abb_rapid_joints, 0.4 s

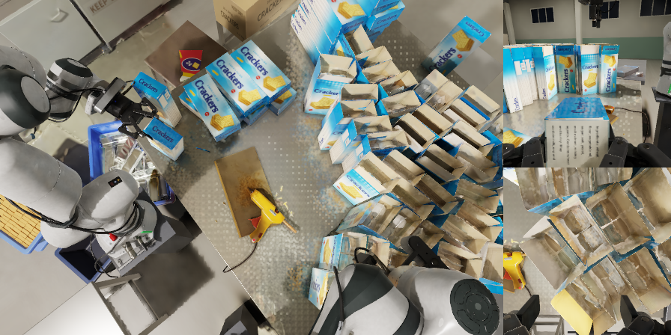R joints 7 -23 -4 -128 -1 105 4, 432 -281 396, 0 0 -100, 0 -100 0, 89. L joints 89 14 -20 -139 -38 80 159, 253 448 235, 31 -94 -16, -95 -31 -1, 57. Camera 257 -41 1173, 16 20 -97, 77 -63 0
T_ROB_R: MoveAbsJ [7.4,-22.6,-3.6,-127.8,-1.5,104.9,4.0], vmax, fine, tool0;
T_ROB_R: g_MoveTo 89.2;
T_ROB_L: MoveAbsJ [89.1,13.6,-20.2,-138.9,-37.6,79.6,159.0], vmax, fine, tool0;
T_ROB_L: g_MoveTo 57.4;

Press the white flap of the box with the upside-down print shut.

T_ROB_R: g_MoveTo 89.1;
T_ROB_L: MoveAbsJ [89.4,16.3,-18.9,-135.9,-35.5,79.6,159.1], vmax, fine, tool0;
T_ROB_L: g_MoveTo 56.7;
